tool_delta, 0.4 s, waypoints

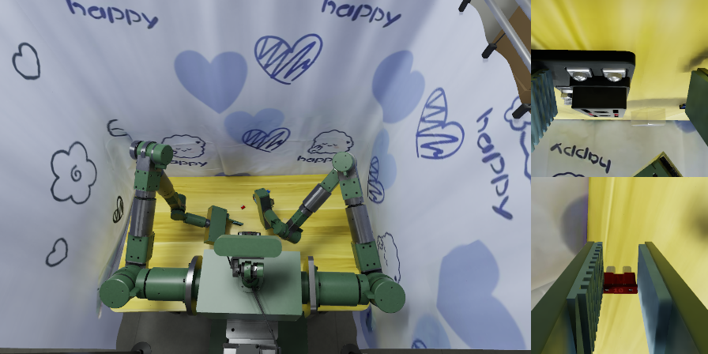R -46 1182 583, -32 60 73, 16 80 -58, 18. L -122 1231 441, 80 60 -3, 3 1 100, 66. Camera 1252, 0 86 50, 100 1 0

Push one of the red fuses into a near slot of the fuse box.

R474537443445503501486 L502500500500502502501
